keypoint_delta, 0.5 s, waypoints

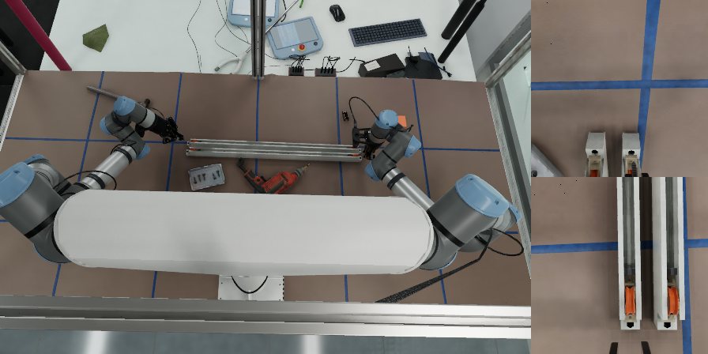R 484 1520 712, 0 100 0, 3 0 100, 22. L -362 1516 785, 58 82 -2, 3 0 100, 11. Camera 1598, 2 93 36, 100 -2 0

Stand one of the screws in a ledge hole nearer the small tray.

R500500500500500496500500505 L519519500500500488501500510
